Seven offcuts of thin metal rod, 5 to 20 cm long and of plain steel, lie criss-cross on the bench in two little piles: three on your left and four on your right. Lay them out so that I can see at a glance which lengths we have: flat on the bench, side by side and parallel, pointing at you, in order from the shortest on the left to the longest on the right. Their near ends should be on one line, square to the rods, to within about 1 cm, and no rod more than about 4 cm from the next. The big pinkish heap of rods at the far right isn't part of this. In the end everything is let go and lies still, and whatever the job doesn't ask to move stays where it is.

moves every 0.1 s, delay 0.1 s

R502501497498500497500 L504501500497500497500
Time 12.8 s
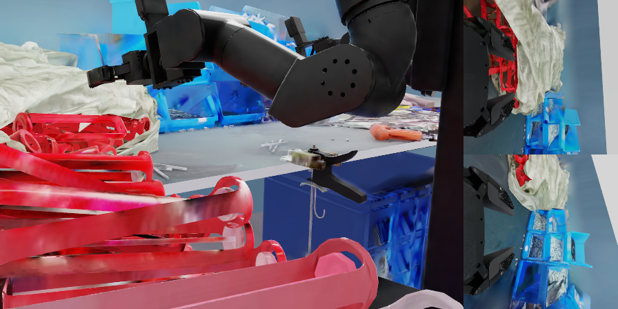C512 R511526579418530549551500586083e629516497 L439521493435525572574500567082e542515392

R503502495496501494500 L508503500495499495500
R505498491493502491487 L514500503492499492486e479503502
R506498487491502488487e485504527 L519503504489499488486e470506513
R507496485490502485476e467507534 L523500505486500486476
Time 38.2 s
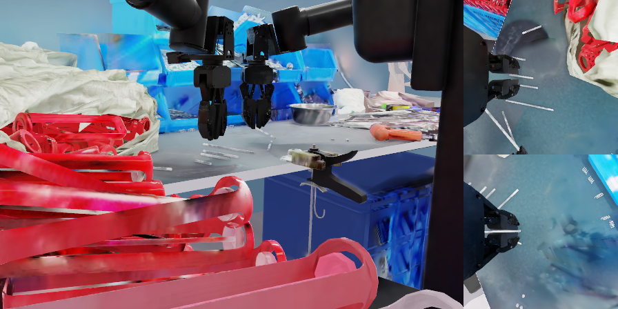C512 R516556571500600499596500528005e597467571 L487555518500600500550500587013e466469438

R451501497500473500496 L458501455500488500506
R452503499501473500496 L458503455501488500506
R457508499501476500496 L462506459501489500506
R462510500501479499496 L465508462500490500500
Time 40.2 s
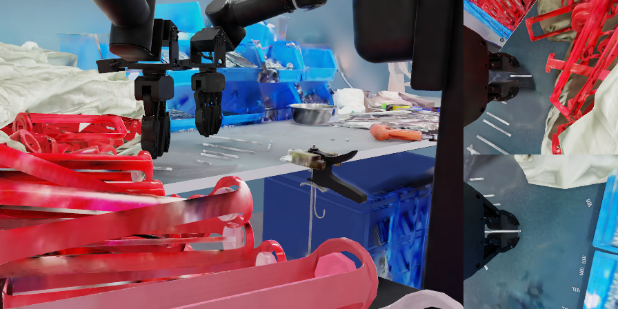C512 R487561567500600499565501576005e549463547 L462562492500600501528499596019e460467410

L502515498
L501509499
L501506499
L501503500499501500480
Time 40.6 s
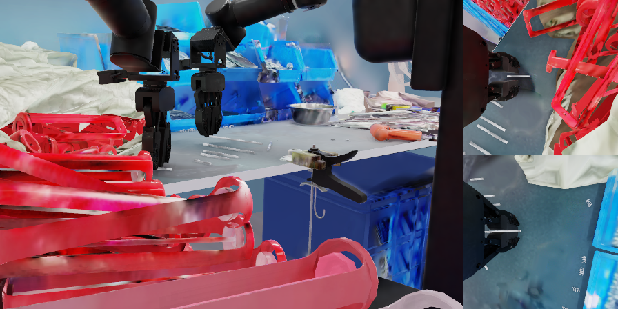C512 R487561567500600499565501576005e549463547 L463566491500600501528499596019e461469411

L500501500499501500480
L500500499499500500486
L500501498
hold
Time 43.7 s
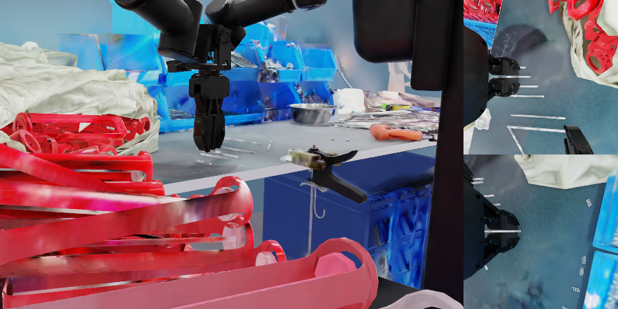C512 R487561567500600499565501576005e549463547 L490562514499600501566500575005e465471437

L503514498
L502508499
L502505499
L502503499500500500514
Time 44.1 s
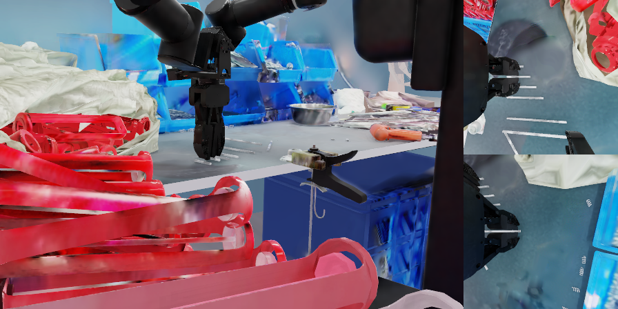C512 R487561567500600499565501576005e549463547 L490565514499600501566500575005e466472438

L502503499499500500509e499495503
L502486499499500499507e495488501
L500468499
L496457491
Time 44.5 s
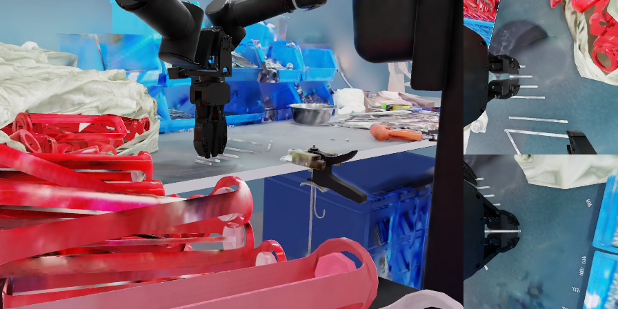C512 R487561567500600499565501576005e549463547 L491560513500600499566500575013e464468436

L494454482
L490459468501499500540
L489465459501499500540
L490477462500499500538
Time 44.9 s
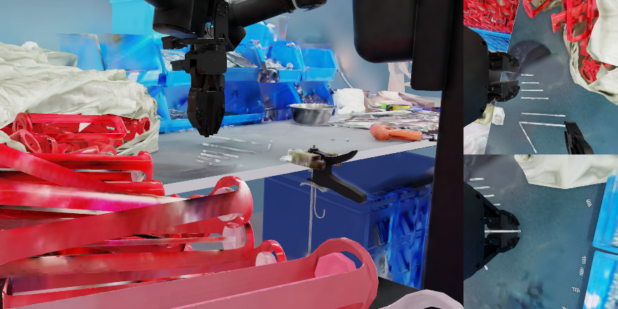C512 R487561567500600499565501576005e549463547 L487544501500600500565500576039e460461425

L493485472500500500521e494482473
L497493485500500500510e497486488
L498498494
L502501499
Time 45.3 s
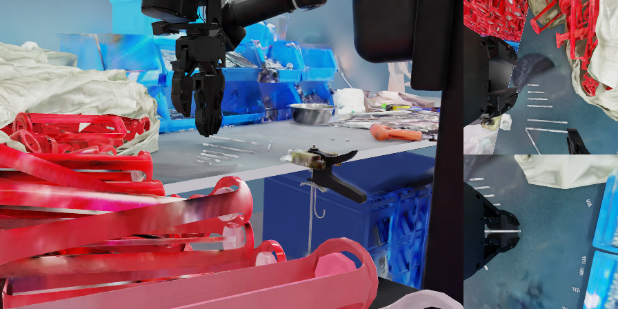C512 R487561567500600499565501576005e549463547 L485539495499600501565500576059e458456416

L502501499
L502501499
hold
hold
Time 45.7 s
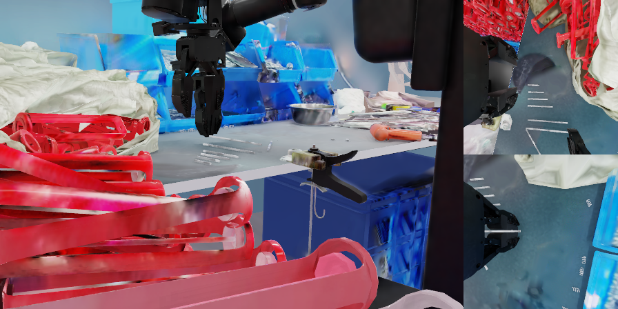C512 R487561567500600499565501576005e550464547 L485540494500600500565500576059e458456416

hold
R502506502501500501496
R504512504
R506514502e506506504
R503511499
R503507502e504504502
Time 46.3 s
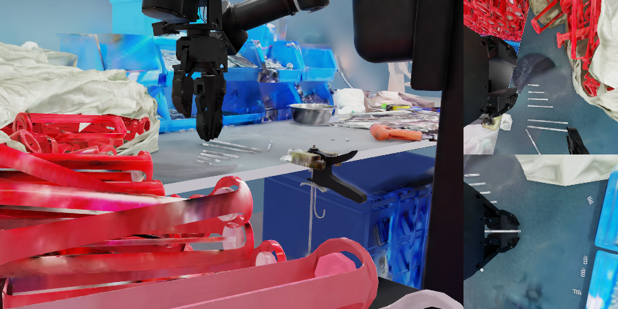C512 R488565568498600500565501576005e551465549 L485540494500600500565500576059e458456416

R503504502e505503505
R503502503502500500514e507503507
R501501502501500500510e508503507
R499492495498500501508e508499509
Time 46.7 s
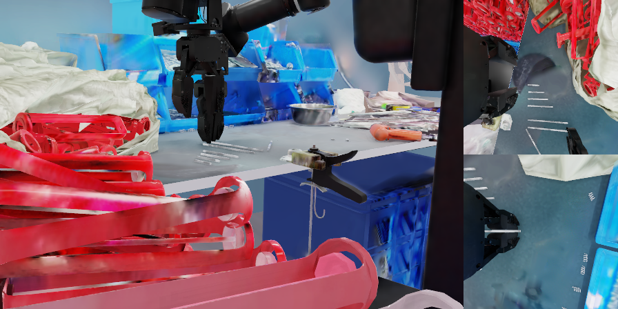C512 R489566569498600501566500575012e553465550 L486540494500600500565500576059e458456416

R499482497e511495514
R507477500500505500500
R511476494500509501500
R525484488499516501500
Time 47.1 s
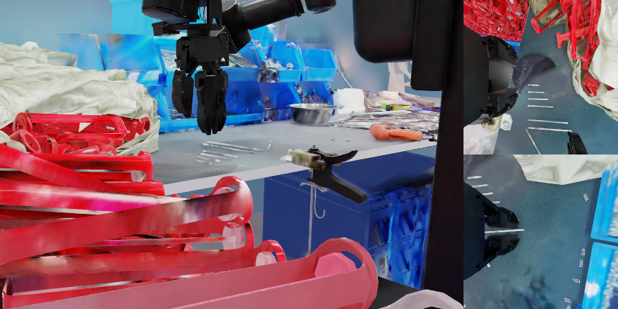C512 R491557570499600502572499570014e563465558 L486540494500600500565500576059e458456416

R532490482498521500500
R542497478498526500500
R545499478498529501500
R549503478498530500505
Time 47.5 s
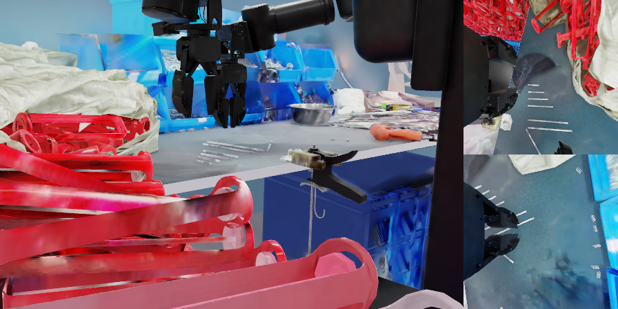C512 R507555565499600502593500537014e587469569 L486540494500600500565500576059e458456416

R548504478498530500505
R544507479498528500505
R540510482499525500500
R529509486499518500500
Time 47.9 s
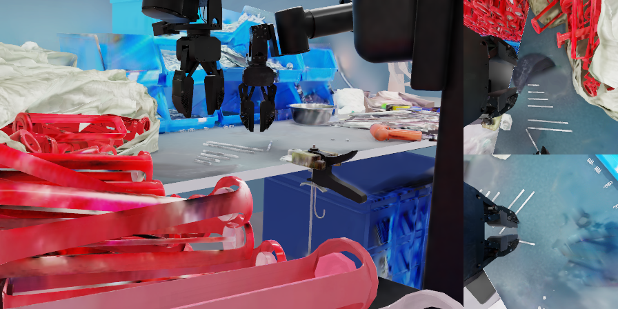C512 R524557559500600501600500495019e605472571 L486540494500600500565500576059e458456416

R522507489499513500500
R510503495500506500500e506496501
R504501497e501495502
hold
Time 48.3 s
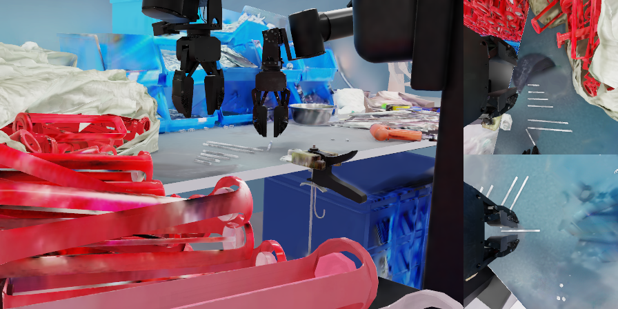C512 R529559556500600500599500484019e610473570 L486540494500600500565500576059e458456416

hold
hold
R501509501
R501517501500501500500
R502519500
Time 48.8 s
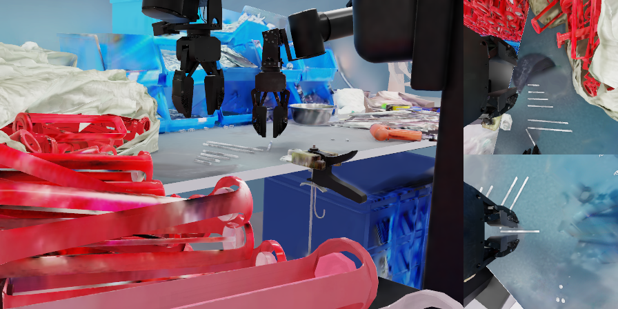C512 R529562557499600500599501484019e609473570 L486540494500600500565500576059e458456416

R502516500
R501510500
R502507500
R501503500500500500481
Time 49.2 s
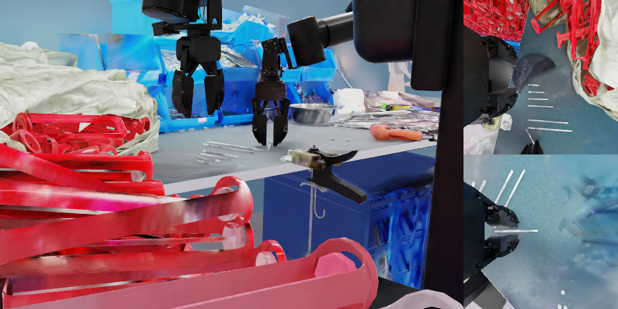C512 R529566557500600500599500484019e609474570 L486540494500600500565500576059e458456416

R501501499500500500481
R501501499499500500487
hold
hold
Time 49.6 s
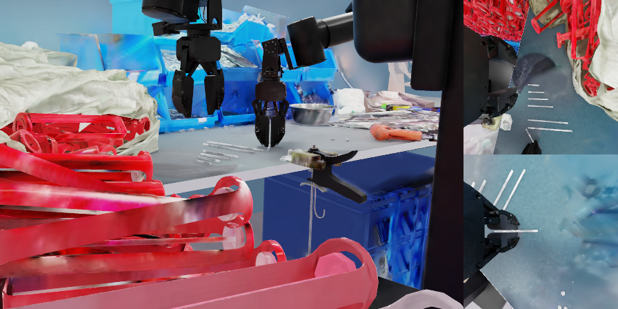C512 R529566557499600500599501484005e609474570 L486540494500600500565500576059e458456416

hold
hold
R501491500
R501482500
R492474497501495501496
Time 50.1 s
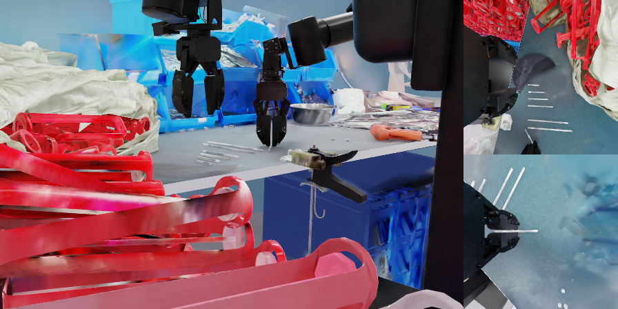C512 R530563557501600499599499483005e609474570 L486540494500600500565500576059e458456416

R485472494501490501496
R477478487500482501496
R471485483500476501496
R467493481500471501496
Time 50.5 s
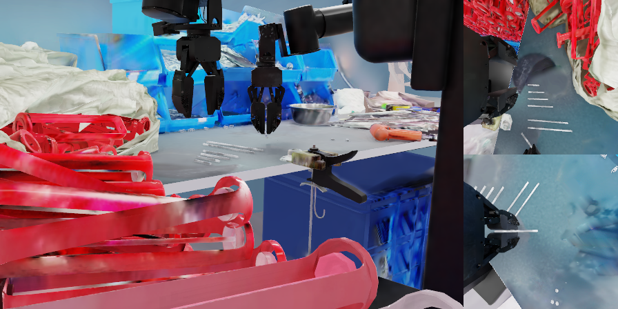C512 R523555551500600499600500507005e603471571 L486540494500600500565500576059e458456416

R465497480501468501496
R463501480501467500496e454491496
R462503480501468500496e450489493
R466507484501471500496
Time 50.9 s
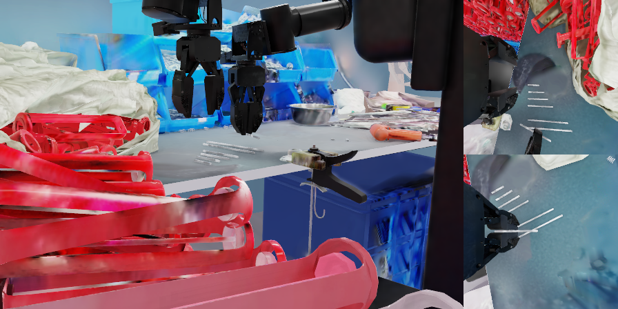C512 R509556542500600499586501552005e588470569 L486540494500600500565500576059e458456416

R470510486501474500496
R478509491501481500496
R484506494501487500496
R492503499501494500496
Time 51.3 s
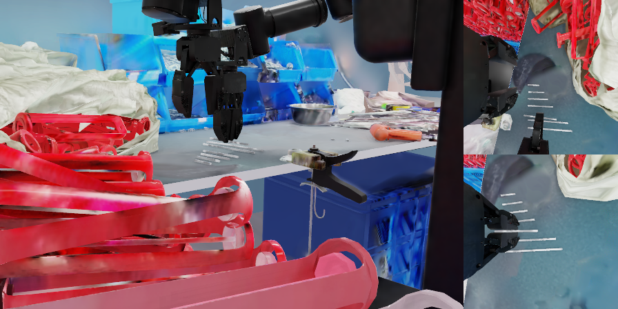C512 R500560536500600499567500574005e574469565 L486540494500600500565500576059e458456416

R496500500
R499499502
R499498501
R499498500
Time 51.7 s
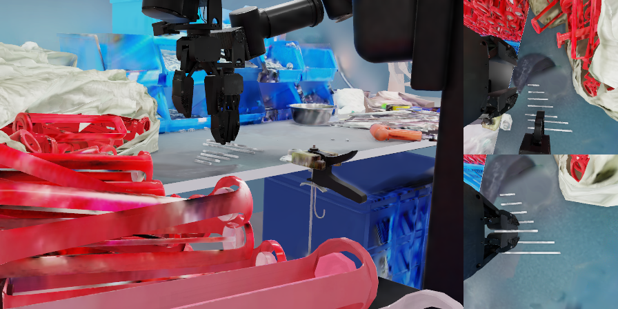C512 R499560536500600500566500575005e572469564 L486540494500600500565500576059e458456416

R499498500
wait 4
R499507503
R499515505500499500496
R500516504
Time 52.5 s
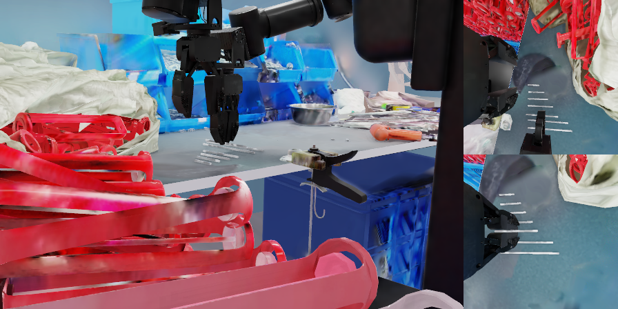C512 R498562538499600500565500576006e572469563 L486540494500600500565500576059e458456416

R502514501
R501508500
R501505499
R500503499500500500514
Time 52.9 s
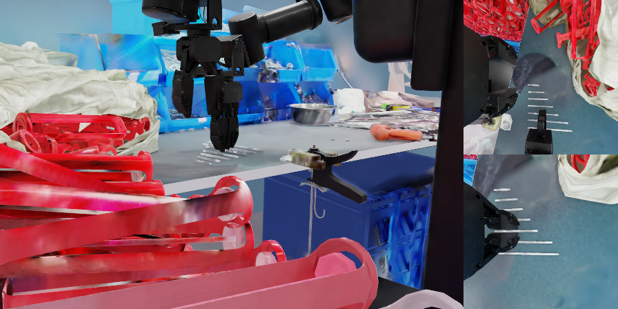C512 R498565538500600500565500576006e571470563 L486540494500600500565500576059e458456416

R501502499500500500510
R501486499499500500508
R501470499
R506457497
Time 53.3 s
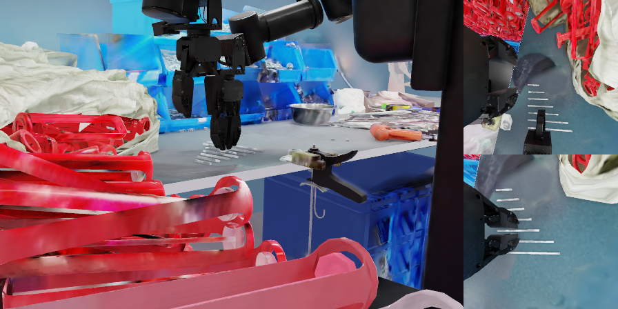C512 R499560538501600500565500576014e574468564 L486540494500600500565500576059e458456416

R515453492
R530459485500499501540
R539464481500498501540e533481517
R535476482499498500538e526482513
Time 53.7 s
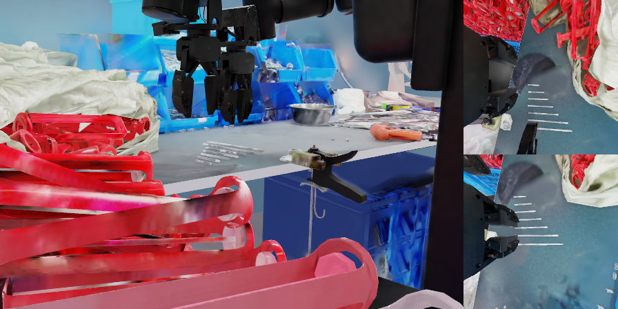C512 R510544534500600500565500576040e582462570 L486540494500600500565500576059e458456416

R526484487500499500520
R515493493500500500509
R506498496
hold
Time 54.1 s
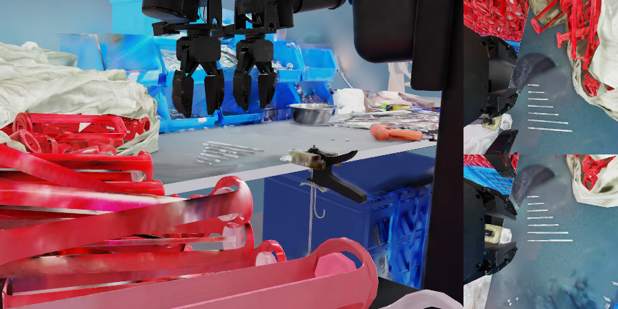C512 R517540531500600500565501576060e588458573 L486540494500600500565500576059e458456416

hold
hold
hold
hold
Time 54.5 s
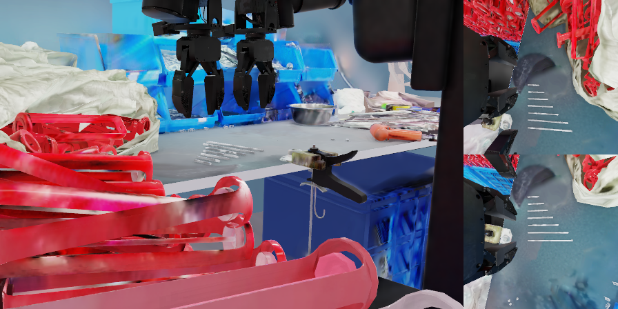C512 R517540531500600500565501576060e589458573 L486540494500600500565500576059e458456416

hold
hold
hold
hold
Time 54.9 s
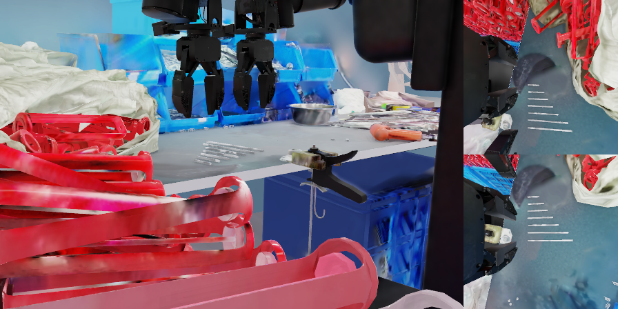C512 R517540531500600500565501576060e589458573 L486540494500600500565500576059e458456416

hold
hold
hold
hold
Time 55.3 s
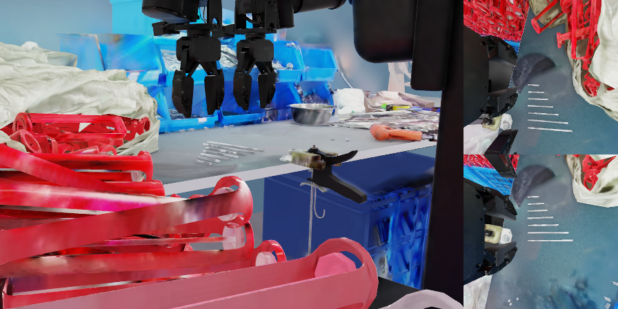C512 R517540531500600500565501576060e589458573 L486540494500600500565500576059e458456416

done
